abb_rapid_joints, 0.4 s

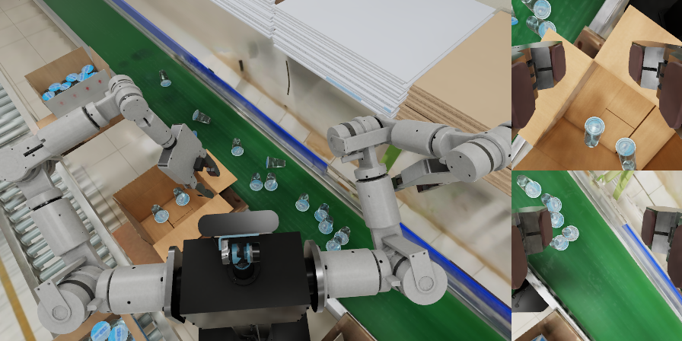R joints -145 -102 99 104 10 147 -158, 260 -511 439, 30 -1 -95, -3 -100 0, 101. L joints -37 66 10 -85 50 -82 -133, 392 112 325, 5 -31 -95, -94 30 -14, 77. Camera -196 -26 1313, 54 -2 -84, -7 -100 -2
T_ROB_R: MoveAbsJ [-144.6,-101.8,99.0,104.5,10.1,147.4,-157.8], vmax, fine, tool0;
T_ROB_R: g_MoveTo 101.0;
T_ROB_L: MoveAbsJ [-37.5,65.8,10.0,-85.3,49.8,-82.3,-133.3], vmax, fine, tool0;
T_ROB_L: g_MoveTo 77.5;

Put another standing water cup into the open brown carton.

T_ROB_L: MoveAbsJ [-21.2,71.7,16.0,-63.6,52.7,-63.9,-146.1], vmax, fine, tool0;
T_ROB_L: g_MoveTo 77.0;
